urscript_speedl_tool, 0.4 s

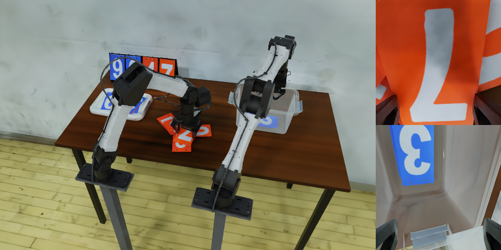R 367 755 1042, 14 96 25, 21 -27 94, 86. L -12 924 949, -3 100 5, 91 5 -40, 74. Camera 943, 0 68 74, 100 0 0

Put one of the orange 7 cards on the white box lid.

speedl(in_tool([0.000, 0.000, 0.000, 0.00, 0.00, 0.00]), a=5) # right
rq_move(31) # right
speedl(in_tool([0.018, 0.004, -0.094, -0.13, 0.21, -0.01]), a=5) # left
rq_move(73) # left
